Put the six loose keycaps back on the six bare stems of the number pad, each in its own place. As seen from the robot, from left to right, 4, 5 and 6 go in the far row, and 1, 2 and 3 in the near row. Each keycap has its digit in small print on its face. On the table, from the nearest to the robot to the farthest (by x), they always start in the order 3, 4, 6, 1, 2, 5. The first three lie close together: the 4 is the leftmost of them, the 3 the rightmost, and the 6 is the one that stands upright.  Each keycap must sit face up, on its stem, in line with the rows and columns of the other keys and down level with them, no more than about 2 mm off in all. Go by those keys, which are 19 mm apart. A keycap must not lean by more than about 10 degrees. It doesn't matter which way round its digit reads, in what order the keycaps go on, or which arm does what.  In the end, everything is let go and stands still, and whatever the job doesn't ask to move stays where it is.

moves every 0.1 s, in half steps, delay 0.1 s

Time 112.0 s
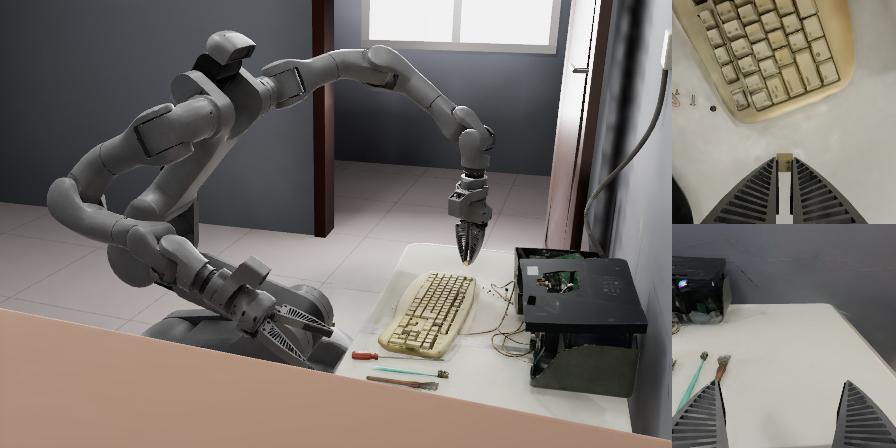C520 R490673553585542469466500406119e359628642 L590695714500600500427500568013e530558745 E500533

L448456393499532498500
L436478377500542500500
L436490372502550499500
L431500370502554499500
L425506370501556502500
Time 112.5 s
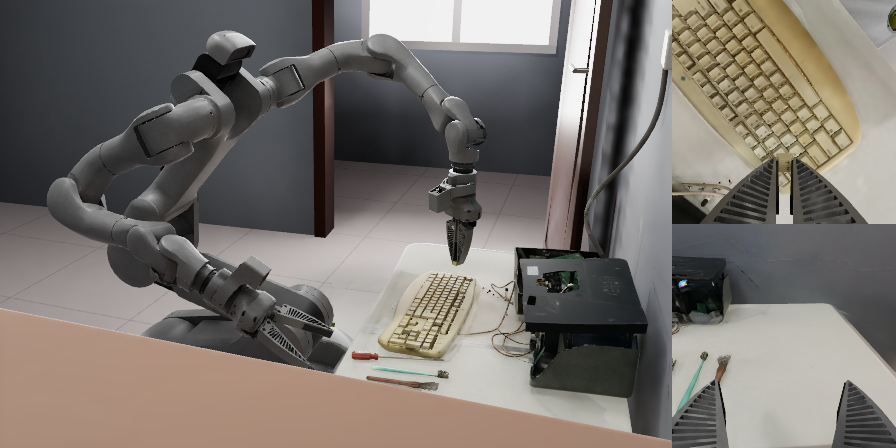C520 R490673553585542469466500406119e359628642 L577686687501600499452501588013e530550738 E500533

L423508371501558502500
L424508372503560501500
L422508373503558501500e512516410
L424508372503556501500e508522405
L424512381503550501500
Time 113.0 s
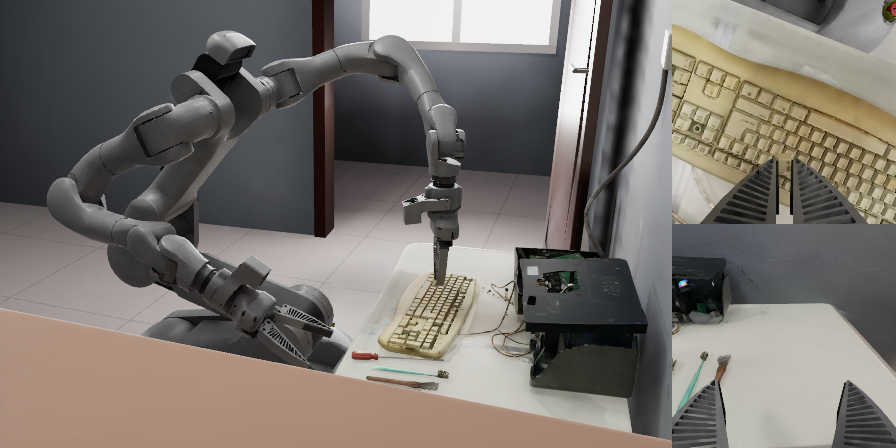C520 R490673553585542469466500406119e359628642 L560685653501600499500501600012e532550718 E500533

L427512382503546501500
L436510394503536501500
L443510404503530501500
L452512422503520501500
L456512433503514501500
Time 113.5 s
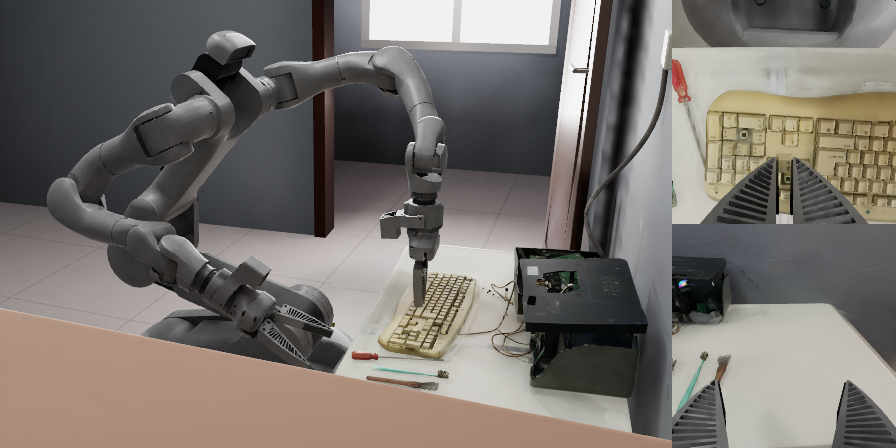C520 R490673553585542469466500406119e359628642 L545686626501600499531501595012e530554696 E500533

L467512450501506502500
L473514461
L484514480e485502469
L490516491e487498475
L501506496
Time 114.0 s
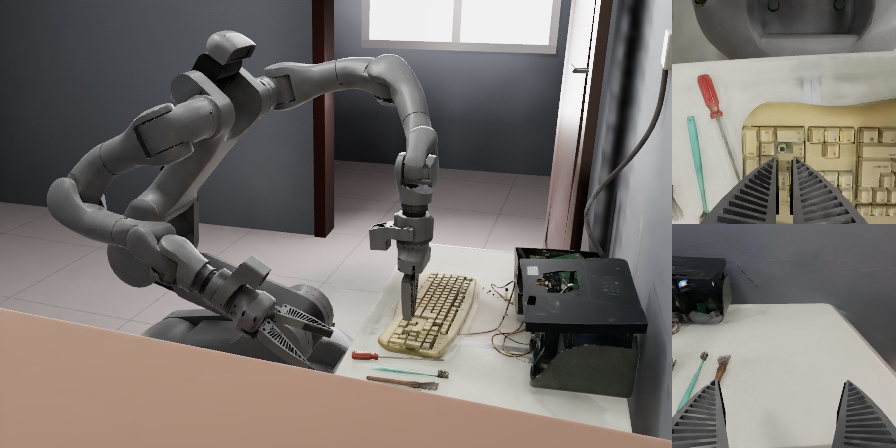C520 R490673553585542469466500406119e359628642 L539689617500600500535500594012e527557686 E500533

hold
hold
hold
L497512499
L497522499
L496530501
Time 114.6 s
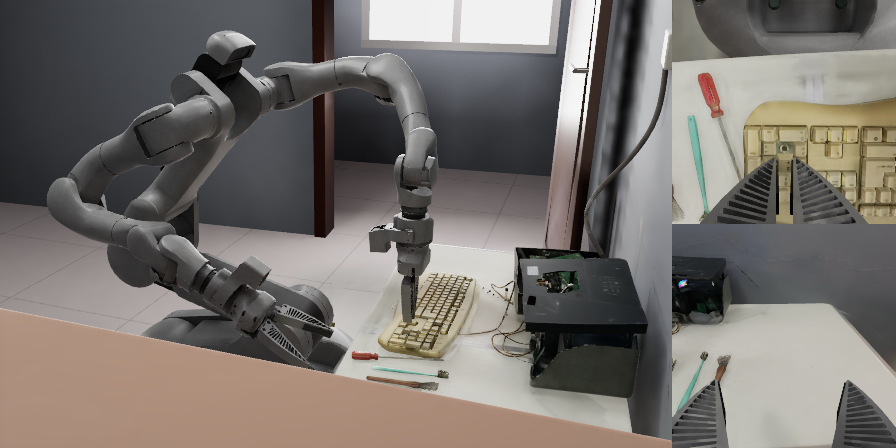C520 R490673553585542469466500406119e359628642 L539690616500600499535501594012e526557684 E500533

L498532501
L498526501
L500522500
L501518502
L501516502
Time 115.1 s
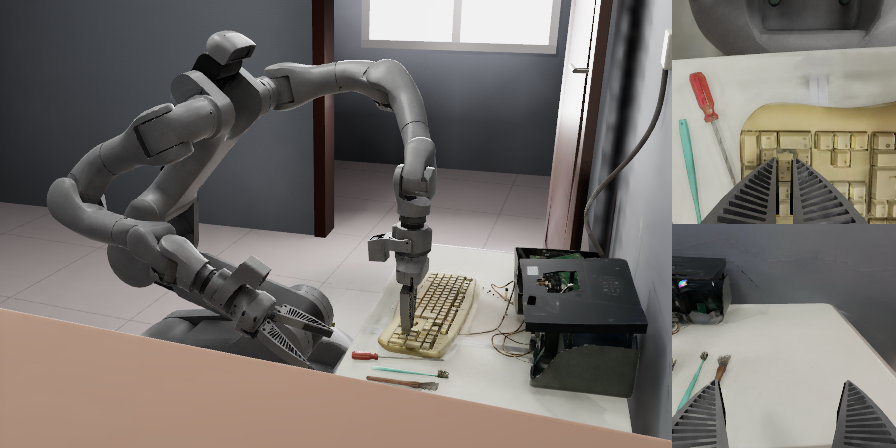C520 R490673553585542469466500406119e359628642 L538695616500600499535501594012e526560683 E500533

L501510502
L501506502
L503504501
L503504501
L501504502
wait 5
L500502500
L500504500
L500506500
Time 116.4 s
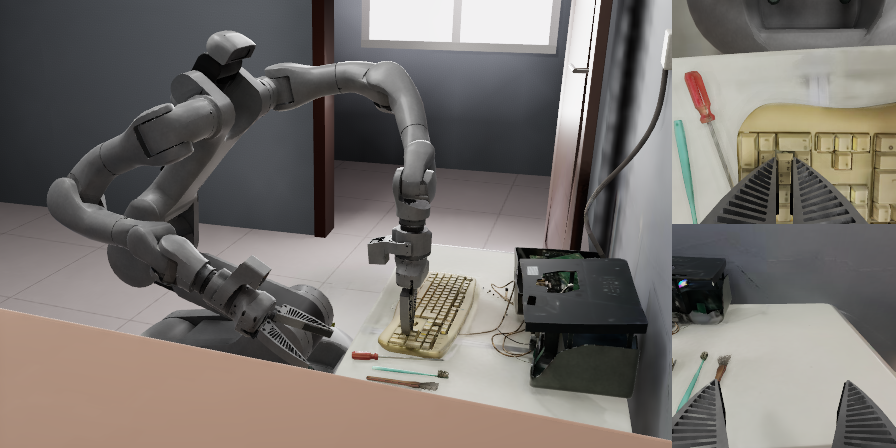C520 R490673553585542469466500406119e359628642 L538697616500600500535500594012e526561683 E500533

L502506499
L501506497
L501506497
L499504498
hold
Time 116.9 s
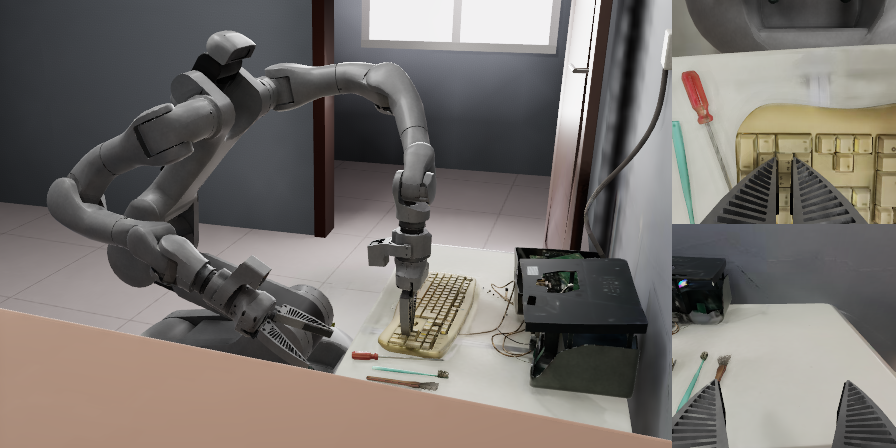C520 R490673553585542469466500406119e359628642 L538698616500600500535500594012e526562683 E500533

hold
hold
L500502500500500500514
hold
hold
L500500500500500500496
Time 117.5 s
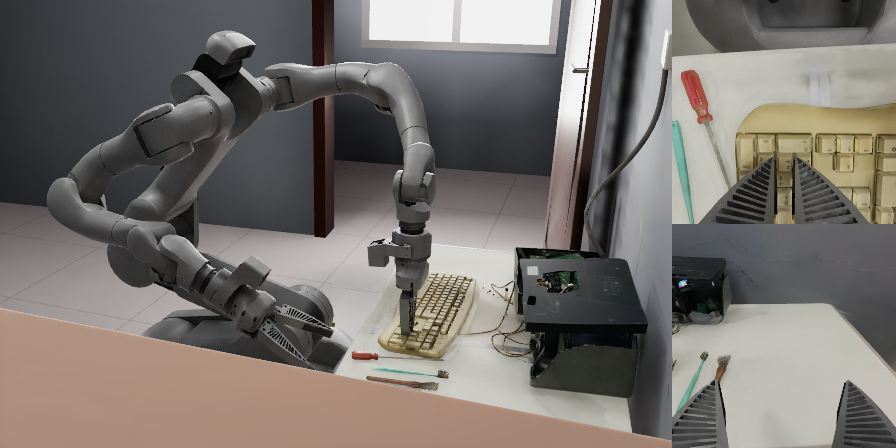C520 R490673553585542469466500406119e359628642 L538698616500600500535500594016e526562682 E500533

hold
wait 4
L502496499
L502494499
L500494500
L500496500
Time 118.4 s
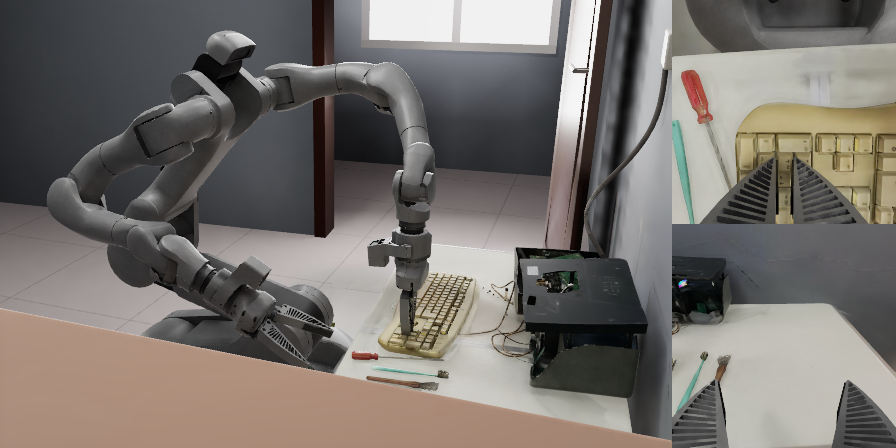C520 R490673553585542469466500406119e359628642 L538698616500600500535500594013e526562683 E500533

hold
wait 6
L500494500500500500509
L500488500500500500509
L500470500500500500506
L500458500
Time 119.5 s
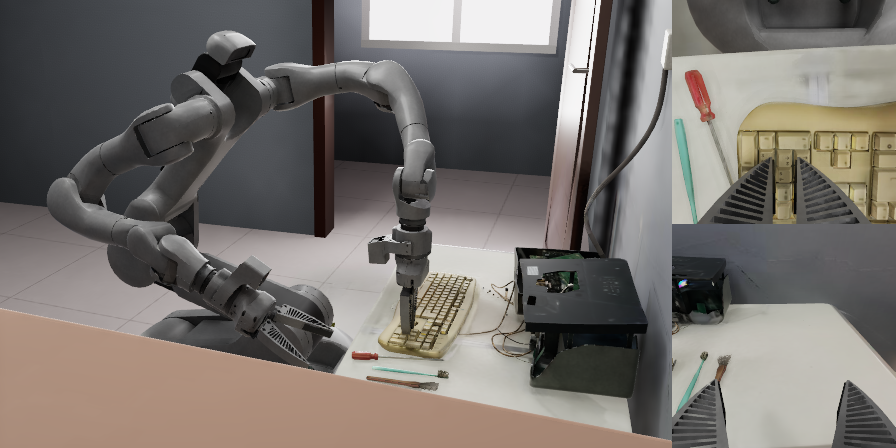C520 R490673553585542469466500406119e359628642 L538695616500600500535500594020e526560683 E500533

L510440505
L520430508
L524438508
L524452506
L518470504e490476497
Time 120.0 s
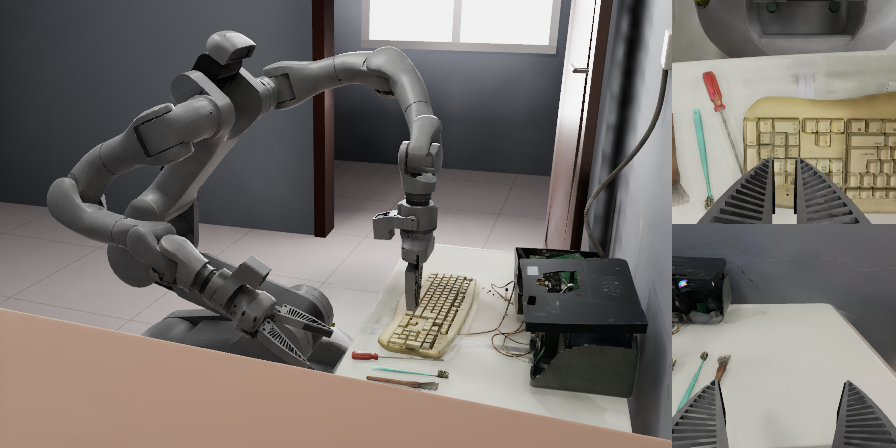C520 R490673553585542469466500406119e359628642 L541681617500600500535500594020e525553687 E500533

L513482502e489480493
L508490499
hold
hold
hold
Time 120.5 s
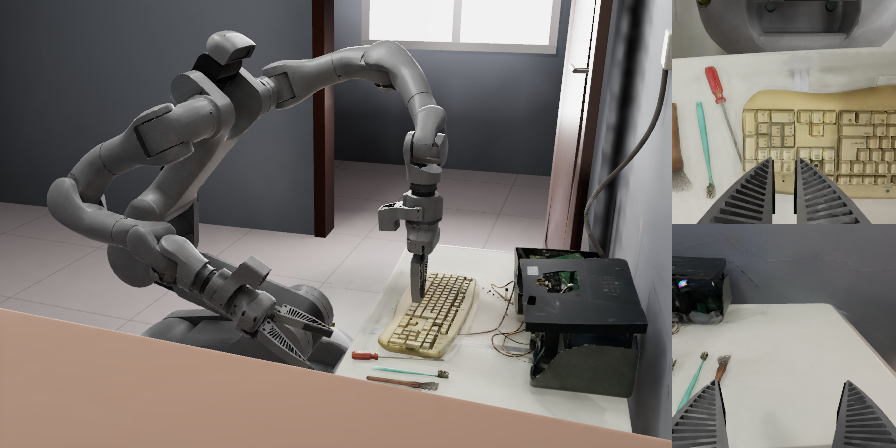C520 R490673553585542469466500406119e359628642 L544678618500600500535500594020e524549687 E500533

hold
hold
hold
hold
hold
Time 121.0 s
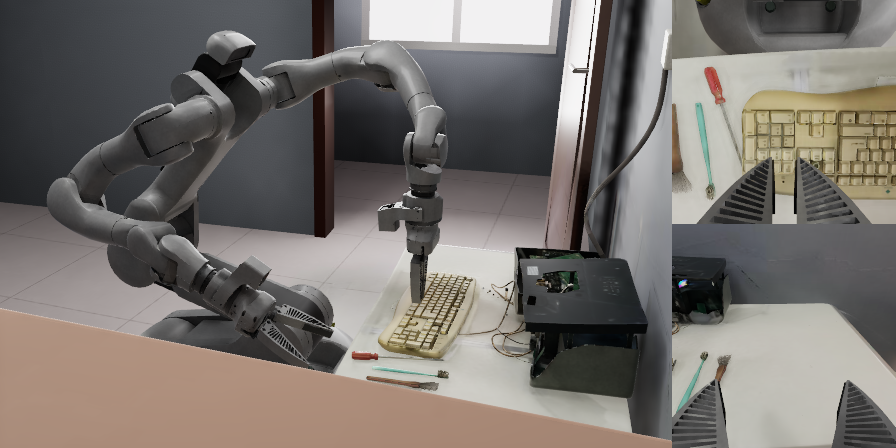C520 R490673553585542469466500406119e359628642 L544678618500600500535500594020e524550686 E500533

hold
hold
hold
hold
hold
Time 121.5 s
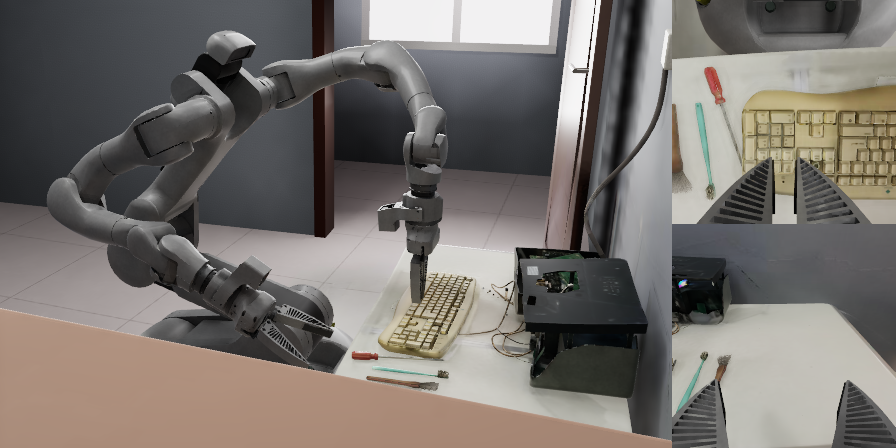C520 R490673553585542469466500406119e359628642 L544678618500600500535500594020e524550686 E500533

done
